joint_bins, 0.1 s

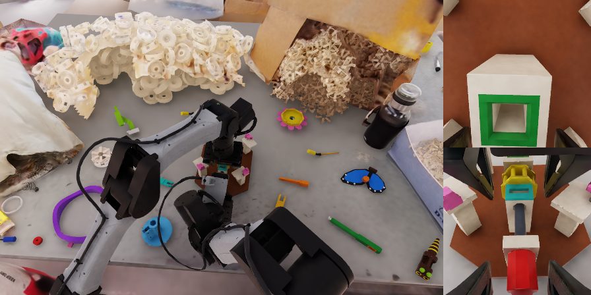R joints 49 97 32 24 43 31, 322 -38 61, 88 -4 -48, -5 -100 -1, 43. L joints -35 140 127 -70 -4 -32, 423 -44 57, 14 -1 -99, -3 -100 0, 62. Camera -48 -95 761, 60 7 -80, 12 -99 0

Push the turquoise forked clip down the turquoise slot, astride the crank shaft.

131 125 127 121 132 133 114 128 128 131 123 128 127 160
